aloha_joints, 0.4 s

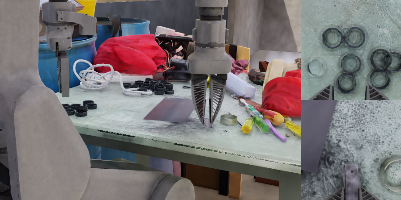R joints 26 -26 -131 -91 135 -57 -22, 466 -125 24, 1 0 -100, 64 -77 1, 16. L joints -51 57 154 -125 -129 54 27, 351 260 57, 1 -1 -100, -56 -83 0, 40. Camera -431 -622 329, 78 58 -25, 60 -80 1
[-0.894, 0.996, 2.680, -2.174, -2.260, 0.941, 0.468, 0.33, 0.457, -0.457, -2.283, -1.593, 2.364, -0.999, -0.378, 0.13]

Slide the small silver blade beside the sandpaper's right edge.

[-0.889, 1.002, 2.682, -2.193, -2.247, 0.944, 0.476, 0.34, 0.458, -0.456, -2.285, -1.593, 2.364, -0.999, -0.377, 0.10]
